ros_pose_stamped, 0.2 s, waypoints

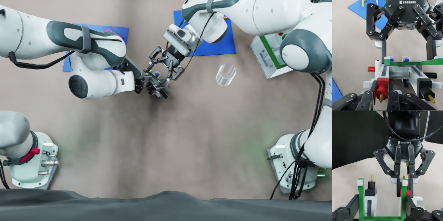R 273 42 137, -66 67 -34, 71 71 0, 77. L 272 104 123, 42 -42 -80, -71 -70 0, 21. Camera -172 1 1146, 29 0 -96, 1 -100 1
right_pose: {position: {x: 0.2727, y: 0.0416, z: 0.1373}, orientation: {x: -0.315, y: -0.757, z: -0.219, w: 0.530}}
right_gripper: {position: 0.0771}
left_pose: {position: {x: 0.2719, y: 0.1041, z: 0.1227}, orientation: {x: 0.876, y: -0.368, z: 0.288, w: 0.121}}
left_gripper: {position: 0.0209}

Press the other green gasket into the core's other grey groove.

right_pose: {position: {x: 0.2802, y: 0.0451, z: 0.1206}, orientation: {x: -0.315, y: -0.752, z: -0.221, w: 0.534}}
right_gripper: {position: 0.0372}
left_pose: {position: {x: 0.2705, y: 0.1064, z: 0.1217}, orientation: {x: 0.877, y: -0.368, z: 0.285, w: 0.120}}
left_gripper: {position: 0.0001}
